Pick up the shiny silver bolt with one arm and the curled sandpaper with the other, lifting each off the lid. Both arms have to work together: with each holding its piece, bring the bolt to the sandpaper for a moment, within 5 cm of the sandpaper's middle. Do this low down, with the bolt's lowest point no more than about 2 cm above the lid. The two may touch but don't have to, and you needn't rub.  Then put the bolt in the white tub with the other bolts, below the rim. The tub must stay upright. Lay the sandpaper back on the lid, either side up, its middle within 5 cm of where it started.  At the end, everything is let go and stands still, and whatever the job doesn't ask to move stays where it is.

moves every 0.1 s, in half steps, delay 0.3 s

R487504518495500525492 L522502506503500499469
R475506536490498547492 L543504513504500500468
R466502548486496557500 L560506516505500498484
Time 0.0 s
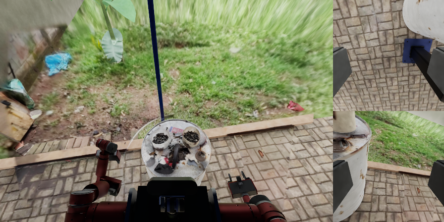C549 R607781348504539592595470509077e603747216 L385780372499600500600501500077e384758326

R465502549482500561500 L571506517505500498500
R463500550476504558500e607520595 L574506516505500498500
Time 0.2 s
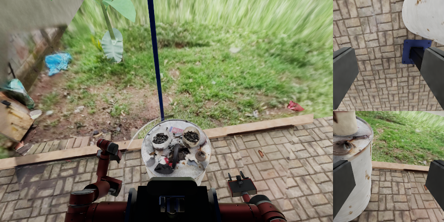C549 R606782349501541591598479508072e606747217 L387780373499600501600501501063e384758326

R464500548474506559500e592516601 L573508518507502499500
R463500546469510554500 L573508518507502499500
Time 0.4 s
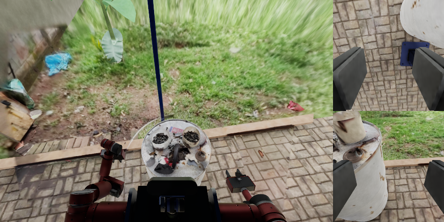C549 R602784355489547588599509508070e621751226 L395781375499600504600500501046e389759327

R461500545465514554500 L574508516505500498500
R457498544463518553500 L574508515506500497500
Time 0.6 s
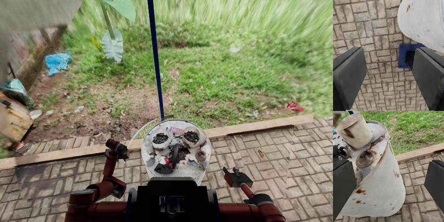C549 R597785360479552583595532503070e631753236 L402781377500600507600500502046e393759327

R460500542460522546500 L574510515508500498500
R454498541458526543500 L574510512507500499500
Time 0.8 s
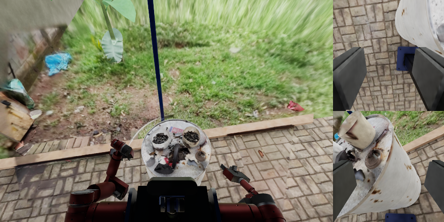C549 R593786364472558576586551493070e637756246 L410782379500600509600500501046e397759327

R453498538455530539500 L572510511505502498500
R451498534455536534500 L574512512505502498500
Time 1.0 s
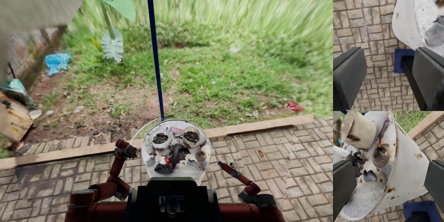C549 R590787366467562571576562481070e638759254 L416783381501599511600499502046e400759327

R447498532454538532500 L575512510505500498500e547496490
R445500529454540525500 L573512509505500498500e545496489
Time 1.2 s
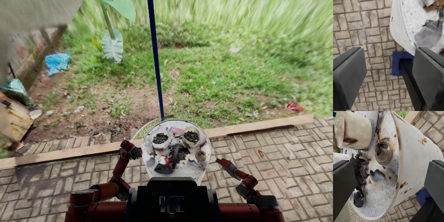C549 R584788370463570561559568457070e634764269 L425784383501599515600499502046e405759326

R447500525452544519500 L576512508505500498500
R444498521455546514500 L574512507507500499500
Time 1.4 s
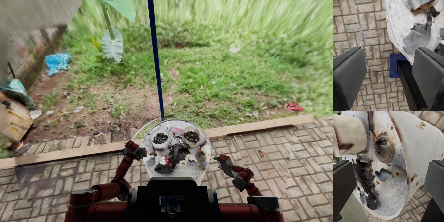C549 R579789373462576553543565437070e628767280 L433785384502598517600498502046e409758326

R444500519458546509500 L572514506507500499500
R441500515461548503500e402486576 L572514506505500498500
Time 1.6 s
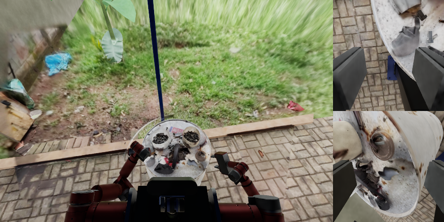C549 R574790375464582544526554420069e621768291 L441786386502598520600497502046e414758325

R443502511462550499500e399478569 L573514505505502498500
R439502507464552495500 L569514504507502499500
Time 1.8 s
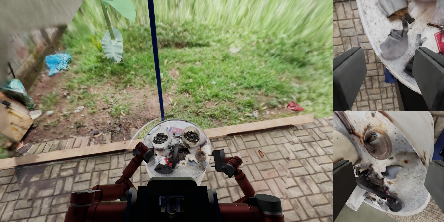C549 R569791377468588535507539408069e612768301 L449788387502597523600497502046e417757324

R441502506465554492500 L564514504507500499500e514488508
R450500504475544491500 L554510503e506486515
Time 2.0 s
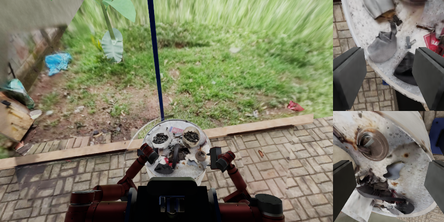C549 R566791378473592529494528404069e605767307 L454789387503597524600497503046e420756324

R458500501481536489500 L539508504503500502500
R477500501490520494500 L521504503
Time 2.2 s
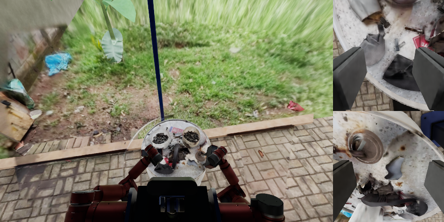C549 R558792379482597518469512406069e593763315 L464791388503596528600496502046e423755323

R490496501 L507500499
hold
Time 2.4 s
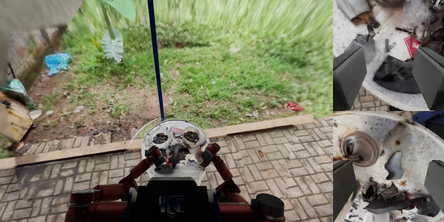C549 R554793379488599512454505411069e586760319 L469792389503596529600496502046e424754325

hold
hold
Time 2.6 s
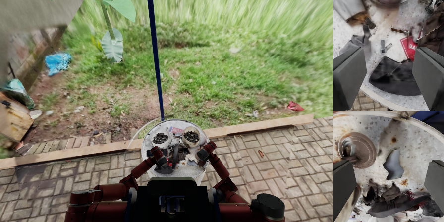C549 R552793379490599510450503414069e583758320 L470792389503595530600496502046e425753325

R489534503494500494482 L493534508497498501484
R478570506488500489482 L489566515494496503484
R479574504486502488495 L485570514493494505495
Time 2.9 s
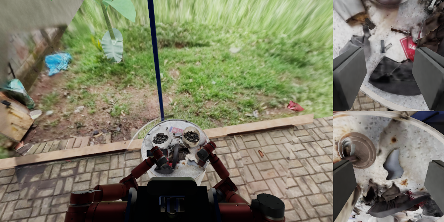C549 R552793379490599510450503414069e583758320 L471792389503595530600496502046e425753325

R483566502488502489500 L488562514494494503500
R488550500492500493500 L490548510496496502500e486492517
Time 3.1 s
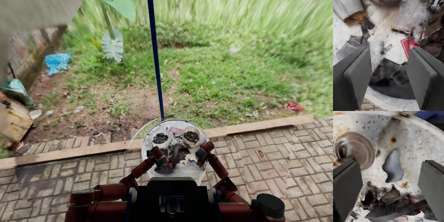C549 R550798380493600507450502414054e581757321 L470797390502596529600496503033e425753325

R496538500 L492534507496498502500e485492519
R500520500 L492516507
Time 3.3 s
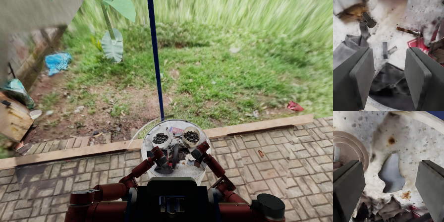C549 R548806380497600502449500414051e579756322 L469804392501597526600498505030e424753326

R501506498 L498504503
hold
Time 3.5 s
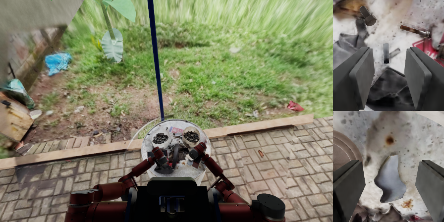C549 R547810380499600500449499414051e578755322 L468809392500597525600499507030e423752327

hold
hold
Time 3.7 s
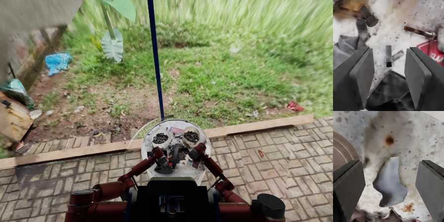C549 R547812380499600500449499414051e578755322 L468810393499597524600499507030e422751328

R497516501 L499518502500496500490
R495534502 L498538503502494501490
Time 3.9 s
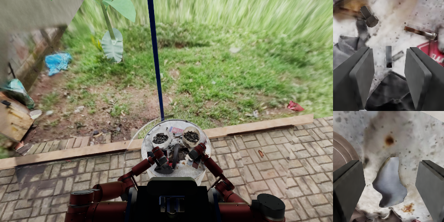C549 R547812380499600500449499414051e578755322 L468810393499597524600499507030e422751328

R496534500 L498538503
R498528499 L498532503
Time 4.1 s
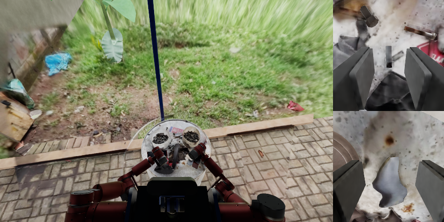C549 R547812380499600500449499414051e578755322 L468810393499597524600499507030e422751328

R498520499 L498522503
R499514497 L498516503
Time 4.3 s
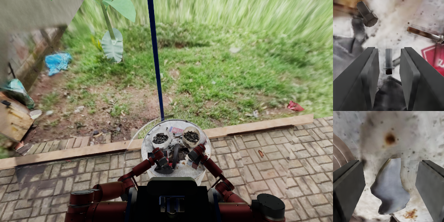C549 R546816380499600500449499414051e577756321 L468815394498597525600499509020e422752328

R500510500 L500510504e493492512
R500508500 L499506502e492492514
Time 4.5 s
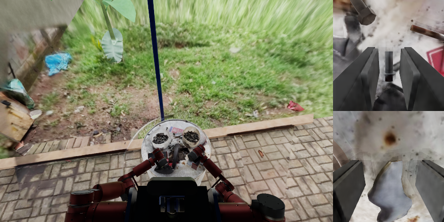C549 R546819380499600500449499414051e577756321 L468818394498597525600500509020e422751328

R500504500 L496504502
hold
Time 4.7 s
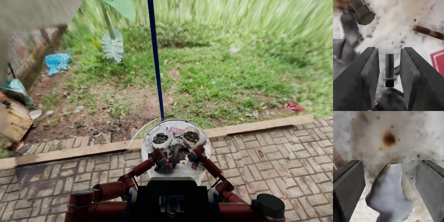C549 R546820380499600500449499414051e577756321 L468819394498597525600499510020e422751329

hold
hold
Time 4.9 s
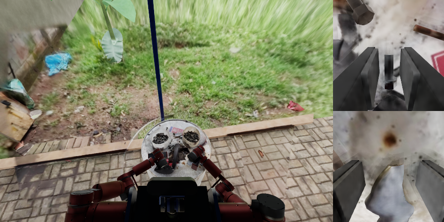C549 R546821380499600500449499414051e577756321 L468820395498597525600500510020e421751330

hold
R498500499500500500495 L500500500500500500495
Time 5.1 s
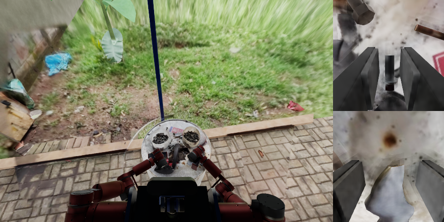C549 R546821380499600500449499414051e577756321 L467820395498597525600500510020e421751330

R498500499500500500495 L500500500500500500495
R500500500500500500491 L500500500500500500492
R500500500500500500491 L500500500500500500493
R500500500500500500491 L500500500500500500495
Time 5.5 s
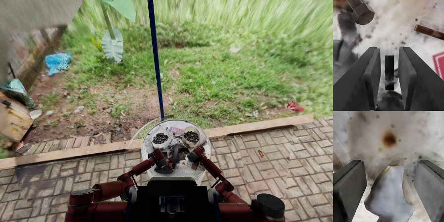C549 R546821380499600500449499414048e577756321 L467820395498597525600500510017e421751330

R500500500500500500491 L500500500500500500495
R500500500500500500491 L500500500500500500495
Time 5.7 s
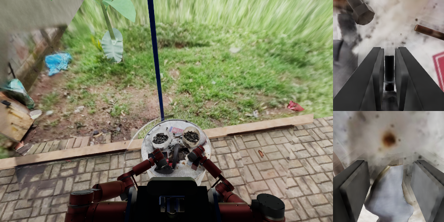C549 R546821380499600500449499414040e577756320 L467820395498597525600500510009e421751330

R500500500500500500491 L500500500500500500495
R500500500500500500495 L500500500500500500495
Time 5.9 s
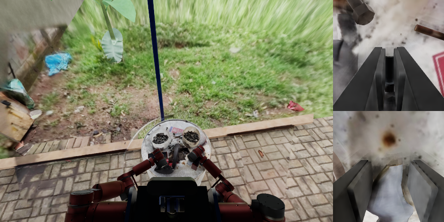C549 R546821380499600500449499414035e577756320 L467820395498597525600500510007e421751330

R500500500500500500495 L500500500500500500506
R500494500500500500495 L500488500
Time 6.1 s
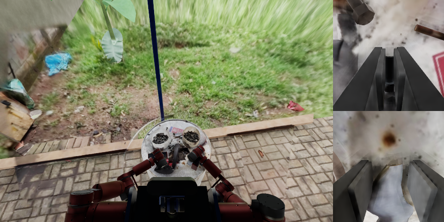C549 R546821380499600500449499414034e577756320 L467820395498597525600500510007e421751330

R500486500500500500506 L500476500
R500480500 L503462499502506497500
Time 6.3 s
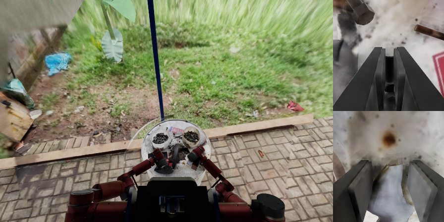C549 R546821380499600500449499414034e577756321 L467820395498597525600500510007e421751330

R500476500 L504450498503514495500
R502466501 L506444490509530489500
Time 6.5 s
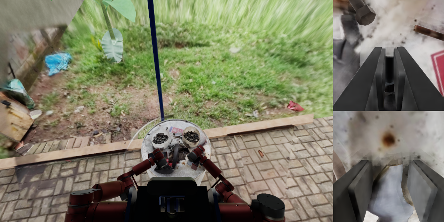C549 R546820380499600500449499414034e577756321 L467818395498597525600500510007e421751330

R501460503 L511438485516544484500
R499476502 L501468489510526490500
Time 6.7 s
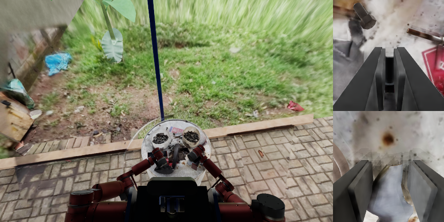C549 R546818380499600500449499414034e577756321 L468814394500597525600498506007e419752330

R499492502 L497496498
hold
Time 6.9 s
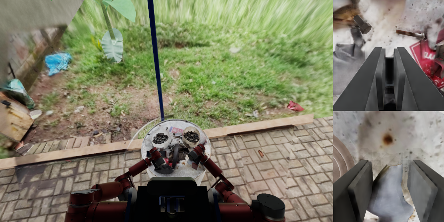C549 R546815380499600499449499414034e577755321 L469808394506596528600495497007e417754329

hold
hold
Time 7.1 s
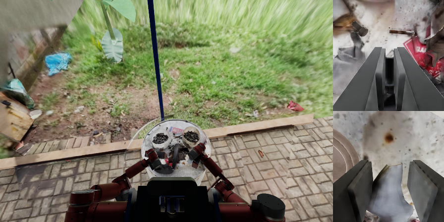C549 R546812380499600500449499414034e577755322 L469804393513594531598491485007e412757327

hold
R499504502501496503500 L536498488508510498500
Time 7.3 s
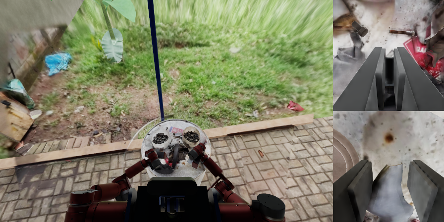C549 R546812380499600500449499414034e577755322 L469804393514594531598491485007e412757327

R501508503502488505500 L574496480516520495500
R505510503503484506500 L595496471520526493500
R504510505503482506500 L606496468524530490500e544522447
R505512503502484508500 L609498465526530491500e551524439
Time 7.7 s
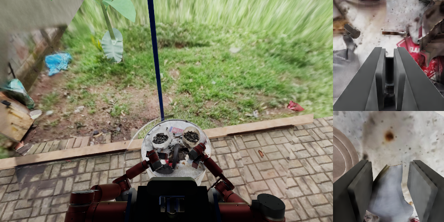C549 R546813380498600500452499412034e578755322 L474804391516592535597490480007e413758326

R505510503502486508500 L613500458524528490500
R503510502502486505500 L611498462523530492500
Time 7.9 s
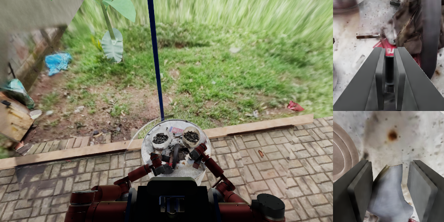C549 R546814381495600501458499409034e579756321 L485803389523588541594490468007e416759323

R503508502502488504500 L609500465525530493500e541504459
R503506502502490504500 L608498467526530491500e547502453
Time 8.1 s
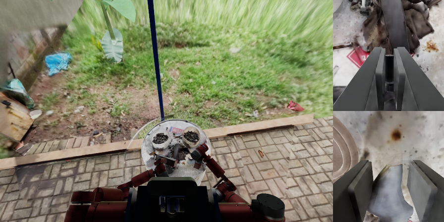C549 R546815381492600502463498407034e581757321 L497803386531583546590490457007e420761317

R502506501500492504500 L611502462521528491500
R502508501 L596522476519524495500
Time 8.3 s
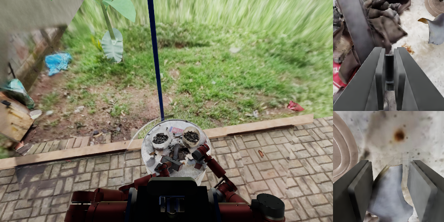C549 R546815381490599502467498406034e582758320 L506803383537579549586491449007e422761316

R503510502 L583538492516520495500
R502512501 L551544503508510498500e543474492
